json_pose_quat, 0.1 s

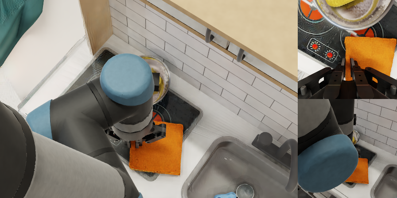R 308 11 86, 0 0 -100, 54 -84 0, 9. Camera 92 -187 957, 32 24 -92, 59 -80 0
{"arm": {"position": [0.308, 0.011, 0.086], "rotation": [0.002, -0.960, -0.281, -0.002], "gripper": 0.009}}

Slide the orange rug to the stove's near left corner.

{"arm": {"position": [0.303, 0.023, 0.104], "rotation": [0.001, -0.981, -0.193, -0.002], "gripper": 0.000}}
